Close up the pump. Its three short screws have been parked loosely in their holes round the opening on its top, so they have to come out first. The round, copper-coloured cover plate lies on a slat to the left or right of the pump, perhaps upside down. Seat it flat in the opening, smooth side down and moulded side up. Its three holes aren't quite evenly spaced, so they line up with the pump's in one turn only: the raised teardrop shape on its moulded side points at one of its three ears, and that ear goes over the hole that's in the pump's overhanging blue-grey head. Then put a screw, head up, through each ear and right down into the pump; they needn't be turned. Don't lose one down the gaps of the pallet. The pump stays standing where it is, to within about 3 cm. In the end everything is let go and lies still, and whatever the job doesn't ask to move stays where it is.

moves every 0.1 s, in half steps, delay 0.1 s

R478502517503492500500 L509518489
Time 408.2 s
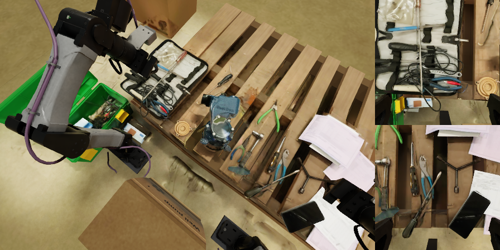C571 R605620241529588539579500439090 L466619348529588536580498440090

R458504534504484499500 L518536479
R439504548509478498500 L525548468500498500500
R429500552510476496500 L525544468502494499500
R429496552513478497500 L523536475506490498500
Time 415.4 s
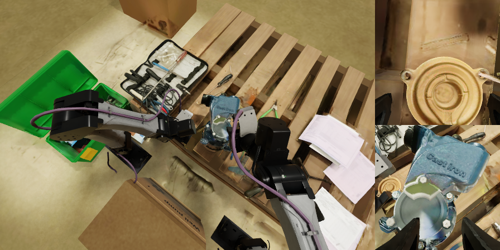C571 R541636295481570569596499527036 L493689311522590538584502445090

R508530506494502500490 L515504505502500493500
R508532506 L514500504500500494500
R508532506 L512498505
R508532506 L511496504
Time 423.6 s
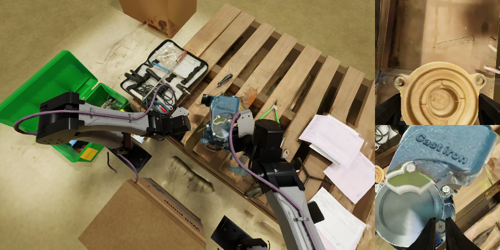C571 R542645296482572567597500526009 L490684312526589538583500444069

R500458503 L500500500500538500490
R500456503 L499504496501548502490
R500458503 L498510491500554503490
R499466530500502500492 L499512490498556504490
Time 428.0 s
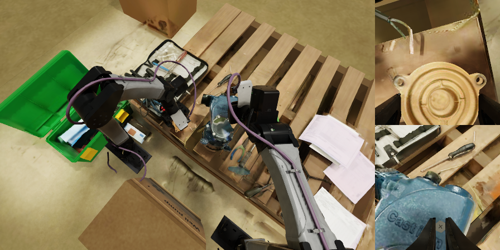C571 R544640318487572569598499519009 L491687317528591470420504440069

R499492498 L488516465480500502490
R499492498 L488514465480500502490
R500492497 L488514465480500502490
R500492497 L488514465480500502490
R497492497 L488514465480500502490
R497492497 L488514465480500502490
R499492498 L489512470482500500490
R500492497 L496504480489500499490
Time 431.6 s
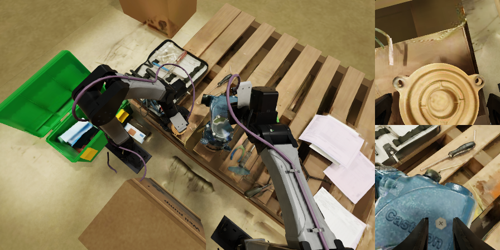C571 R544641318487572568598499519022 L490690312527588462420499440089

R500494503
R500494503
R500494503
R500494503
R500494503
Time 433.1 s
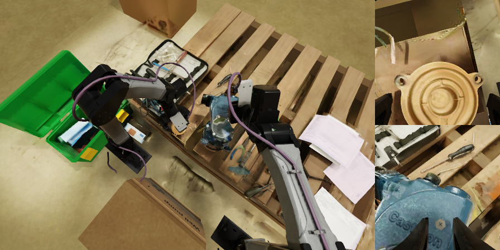C571 R544638319487571569598499519022 L490689313526589461420497440089

R500468497 L500444500502492496500
R500472494 L499448498502486496500
R485490483494492500500 L498464494500470497500
R471508473492484499500 L499478496499458496500
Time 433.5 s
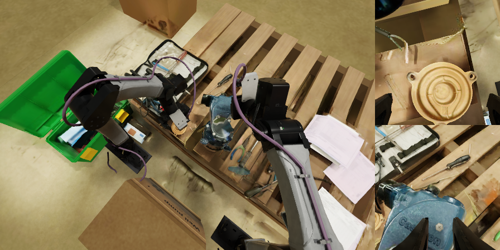C571 R544629319487569571598499519022 L490682313528589464422499438089

R450530456492472499500 L499490496499452496500
R429536443494462500500 L502496499499448496500
R433532447497464500500 L510496505500458494500
R441524464500468500500 L511494509503456492500
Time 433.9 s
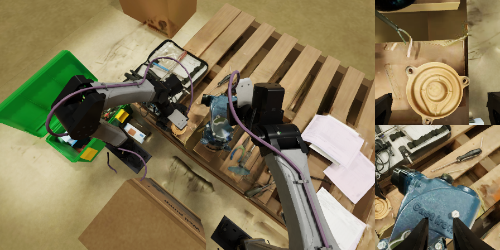C571 R538632313481572567596500528022 L489680312535589469437498423089

R451520474503472500500 L512496511503452492500
R464524481503478500500 L509496508505446490500
R473524484503482500500 L512494511505442490500
R481518493504488502500 L515492514505440490500
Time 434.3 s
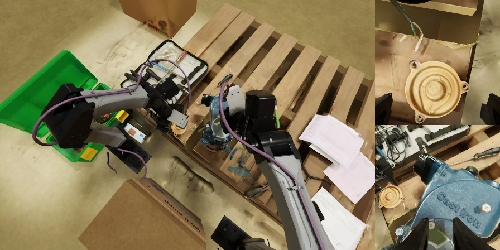C571 R533635309474573564593500538022 L489680311541588478455498411089

R486514496504490502500 L515492517505440490500
R486514496503492500500 L516494518506438489500
R488516495503492500500 L514494519506438489500
R488518495501492502500 L514492519506436489500
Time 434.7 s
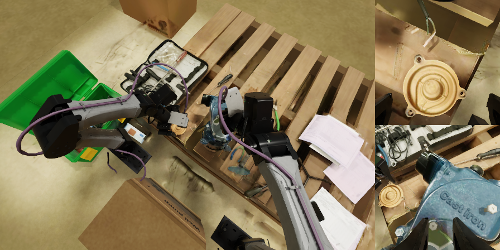C571 R532637309473572564592500539022 L489680310545589490480499402089

R488520495501492502500 L515490524505436488500
R488520495501492502500 L514490525507436486500
R489522494501492502500 L511490525507434486500
R489522494501492502500 L513490523507434486500
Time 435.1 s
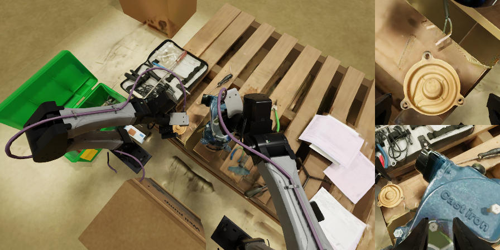C571 R532638309473572564592500539022 L489680310546589503506500400089

R490520495503494500500 L511488525508434485500
R490516495503494500500 L512488526508432485500
R490516495503494500500 L510486526508432485500
R490512495503494500500 L510486526510432484500
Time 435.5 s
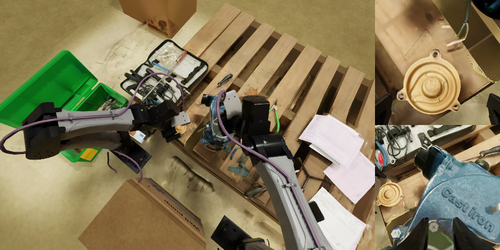C571 R532641309473572564592500540022 L490680310544588516532501405089

R490512495503494500500 L508486527510432484500
R490510495500494500500 L508486527510432484500
R492508494500494500500 L507486529508430485500
R491508492500494500500 L508482527510430484500
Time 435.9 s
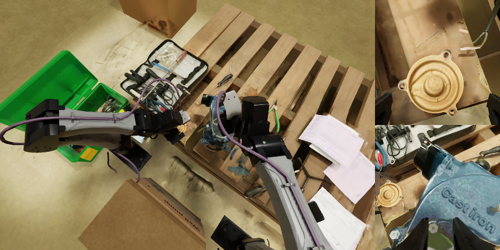C571 R532641309473572564592500540022 L489681310538588529557503418089

R491508492500494500500 L511476528510430481500
R491508492500494500500 L510476526510432481500
R491508492500494500500 L506480524510432484500
R491508492500494500500 L504484523510440484500
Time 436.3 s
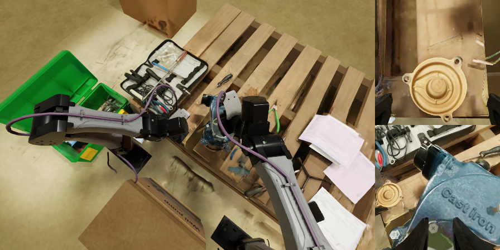C571 R532641309473572564592500540022 L490681311529586541578503437089

R492508494500494500500 L503488519509446486500
R492504497 L500494518509460486500
R494500500 L502498517509470489500
L503496516509480489500
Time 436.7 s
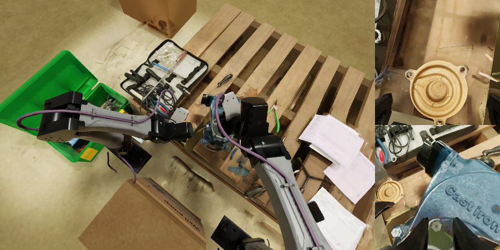C571 R531642309472572563591500541022 L491681312522585547590502456089

L505498514509488489500
L508500512509492489500
L506500513509494492500
L505504512508496493500
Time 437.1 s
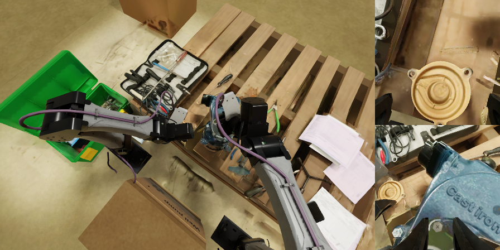C571 R531642309471572563591500542022 L491682312520585549592501460089

L502502511508496493500
L502500511508496493500
L501498510509496495500
L501498510509496495500
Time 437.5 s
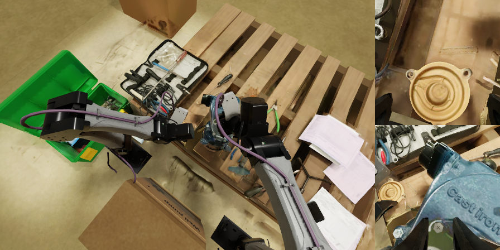C571 R531642309471572563591500542022 L491682312520585549592501460089

L499498511509496495500
L501498513508496493500
L502498511508496493500
L501498510508496493500
L501498510509496495500
L499498511509496495500
L499498511509496495500
L499498511509496495500
L499498511508496493500
R500504500 L502504511508496493500
R499508498 L504510510506498495500
R499510498 L506514510506498495500
R499510498 L505520509506498495500
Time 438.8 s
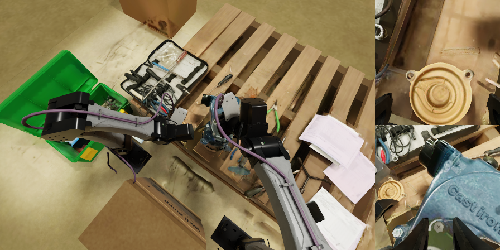C571 R531643308471572563591500542022 L491684313520584550592501461089

L507512508506498495500
R498502501 L507510508506498495500
R498502501 L508506509506498495500
L505508509506498495500
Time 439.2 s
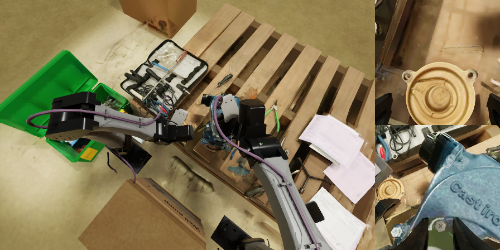C571 R530645308471572563591500542022 L491686313520584550592501461089

L502510509506498495500
R501496502 L502510509506498495500
R501496502 L502510509506498495500
L504508507506498495500
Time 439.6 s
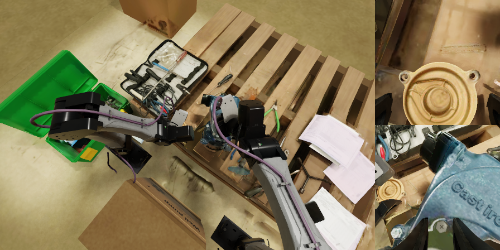C571 R530645308471572563591500542022 L491688313520584550592501461089

L504506507506498495500
L504502507505498496500
L501500507505498496500
L501498507505498496500
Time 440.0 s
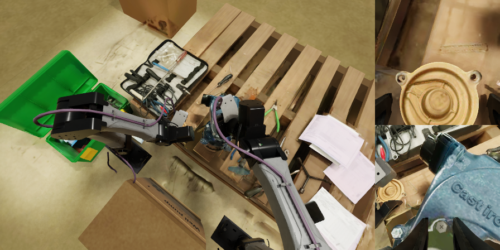C571 R530645308470572563591500542022 L491690313520584550592501461089

L501498507505498496500
L501498507505498496500
L501498507505498496500
L501498507505498496500
L500498506
L501498504
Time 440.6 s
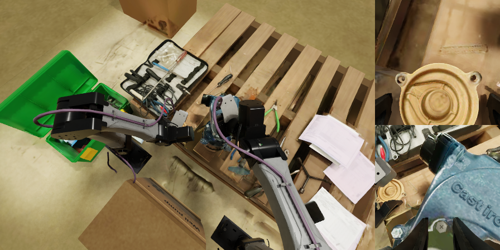C571 R530645308471572563591500542022 L491690313521583551592501461089

hold
hold
hold
hold
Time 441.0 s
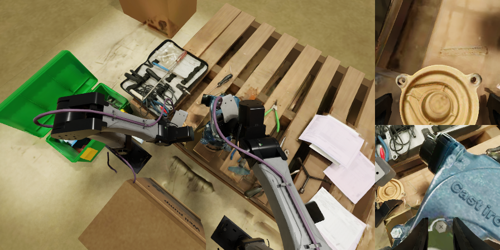C571 R530645308471572563591500542022 L492689314521583552592501461089

R500500500500500500492 L500500500502500499492
R500500500500500500492 L500500500500500500492
R500500500500500500488 L500500500500500500484
R500500500500500500490 L500498500500500500484
R500500500500500500492 L500498500500500500484
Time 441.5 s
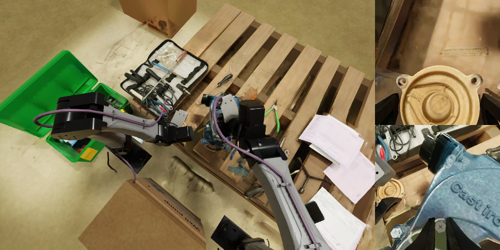C571 R530645308471572563591500542010 L491690314521583552592501461074

R500500500500500500493 L500498500500500500489
R500500500500500500495 L500498500500500500492
R500500500500500500495 L500498500500500500492
hold
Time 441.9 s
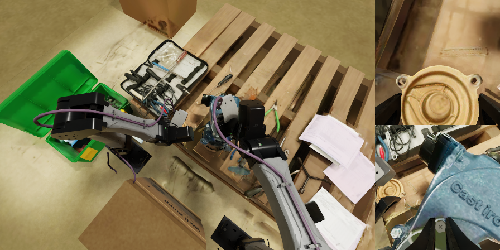C571 R530645308471572563591500542009 L491690314521583552592501461071

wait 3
L500486500
L499472498
L499448498
L503428497
L509410495500506494490
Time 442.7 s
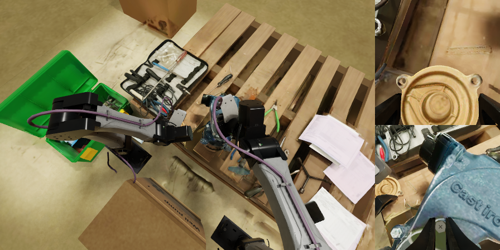C571 R530645308471572563591500542009 L489686314520583552592502462071

L509402492500512497490
L503420492498514501490
L502422490498518504490
L501420486498524507490
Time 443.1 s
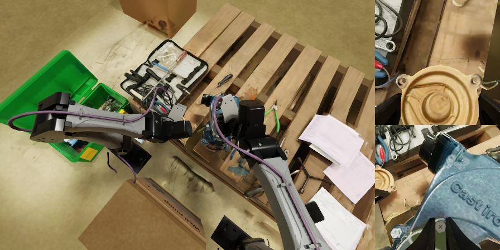C571 R530645308471572563591500542009 L491673313525582552591498459070

L505408485498528504490
L508428488498522501490
L507428486498522501490
L505426485498524504490
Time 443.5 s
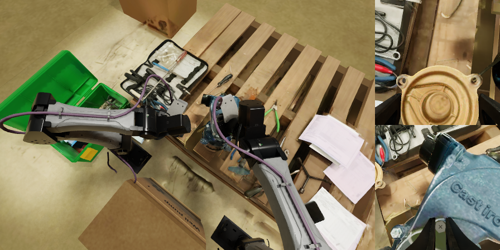C571 R530645308471572563591500542009 L491661312529582550587499450070

L508406482497528503490
L512418484499524498490
L508420485497524500490
L504424483497526503490
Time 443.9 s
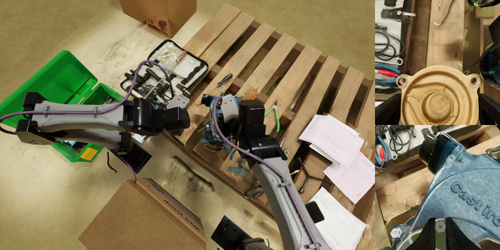C571 R530645308471572563591500542009 L492650311533582547582500442070

L507420483497526500490
L512416484497526497490
L510422484499526498490
L507436486497522500490
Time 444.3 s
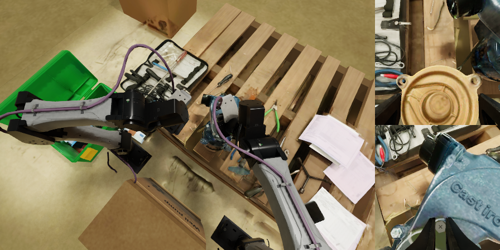C571 R530645308471572563591500542009 L493639309537583542575501434070

L508452491497518500490
L506474492497512500490
L508486493497508500490
R500490500 L512486495497506497490
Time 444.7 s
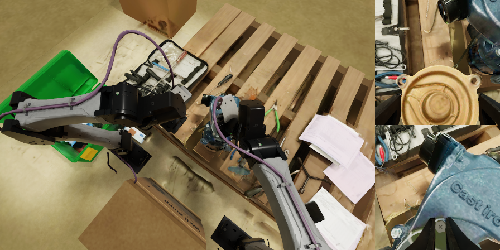C571 R530645308471572563591500542009 L492633308538584540570502429070

R500482500 L514484495498504494490
R500468500 L517482495499504493490
R500456500 L517482495498504491490
R500448503 L517482495498504491490
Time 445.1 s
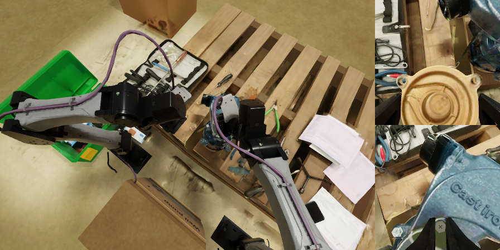C571 R530644308471572563591500542009 L491633308537584539570503428070

R501450502 L516482497498504491490
R503454516500512500491 L517482495498504491490
R507464526497522500491 L517482495498504491490
R510476542494532500491 L517482495498504491490
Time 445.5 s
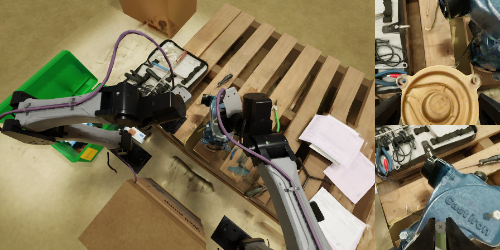C571 R530634310472569566592498540009 L491633308537584539570503428070

R515494551492536499491 L517482495498504491490
R516518539489530499491 L517482495498504491490
R517532528486524499491 L516482497499504493490
R514530522487520498491 L514488498499502493490
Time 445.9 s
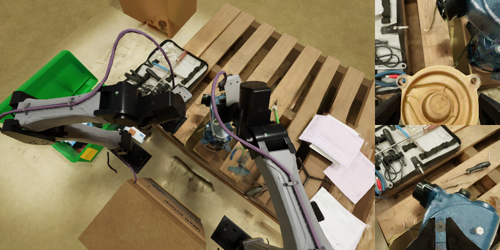C571 R531629316480568571596499528009 L492632307538584539569502428070

R509526519492516499491 L510494499
R505528514493510498491 L508496501
R505534509493506498491 L508496501
R504536507493504498491 L508496501
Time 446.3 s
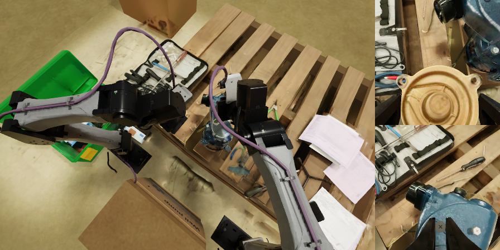C571 R532629318485569571598499521009 L493632307539584538569501427070

R502540509493502498491 L508496501
R502544509493502498491 L508496501
R502544509493502498491 L507496502
R502542509493502498491 L506498500
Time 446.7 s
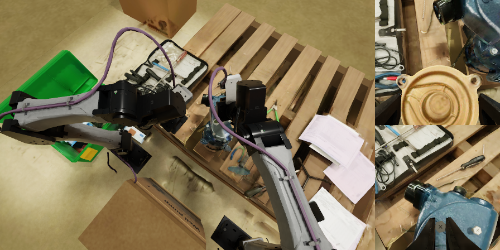C571 R532631318485569570598499521009 L493631307540583538569500427070

R502542509494502500491
R502542509
R502542509
R502538509
